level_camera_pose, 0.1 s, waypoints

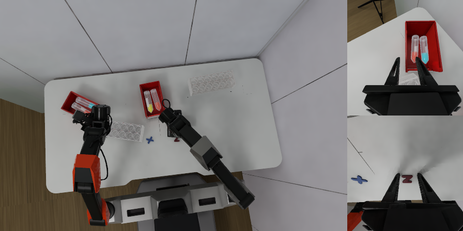R 45 1232 114, 0 100 -8, 100 0 4, 42. L -392 1150 182, -72 62 33, 42 1 91, 38. Camera 1245, 2 98 17, 100 -2 0
R511808278500600492600500504042 L402787295428562533542501591038

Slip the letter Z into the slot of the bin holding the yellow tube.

R511808279500600493600500504043 L402787296428562533542501591038
